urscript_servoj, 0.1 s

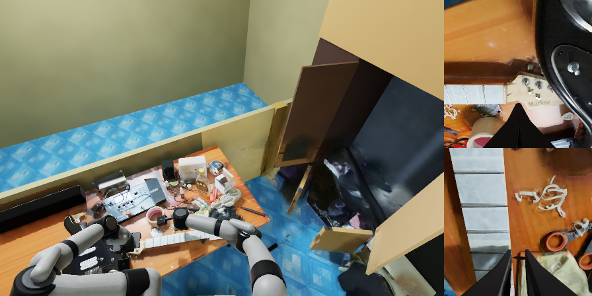R joints -48 -6 -70 -78 -21 63 -70, 420 144 68, -4 10 -99, 99 13 -2, 13. L joints -3 127 -8 -136 -40 -44 -26, 297 334 144, 1 0 -100, -15 99 0, 0. Camera -72 -32 1179, 68 -3 -73, -3 -100 1
servoj([-0.8446, -0.1092, -1.2252, -1.3654, -0.3588, 1.0990, -1.2183]) # right
rq_move(219) # right
servoj([-0.0482, 2.2162, -0.1404, -2.3717, -0.6921, -0.7756, -0.4554]) # left
rq_move(255) # left

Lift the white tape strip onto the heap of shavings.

servoj([-0.8187, -0.1916, -1.1756, -1.2179, -0.3952, 0.9794, -1.2088]) # right
rq_move(233) # right
servoj([-0.0751, 2.2352, -0.1634, -2.3773, -0.7095, -0.7878, -0.4280]) # left
